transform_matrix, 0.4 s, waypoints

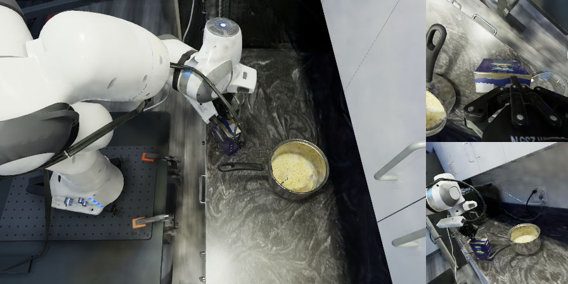R 369 170 144, 0 0 -100, -55 84 0, 0. Camera 334 -343 938, 1 47 -88, 100 -3 0
matrix: -0.837 -0.547 -0.001 0.369 -0.547 0.837 0.002 0.170 0.000 0.002 -1.000 0.144; gripper: 0.000

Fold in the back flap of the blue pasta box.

matrix: -0.841 -0.540 -0.002 0.369 -0.540 0.841 -0.003 0.170 0.003 -0.002 -1.000 0.151
